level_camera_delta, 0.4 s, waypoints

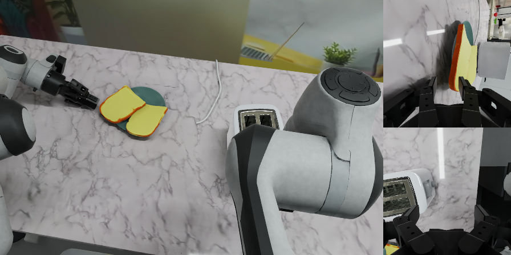R 182 633 235, -1 100 0, -15 0 -99, 85. L -331 893 611, 86 46 -24, 44 -89 -12, 36. Camera 931, 0 87 50, 100 0 0

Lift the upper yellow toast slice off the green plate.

L539501487499500500500
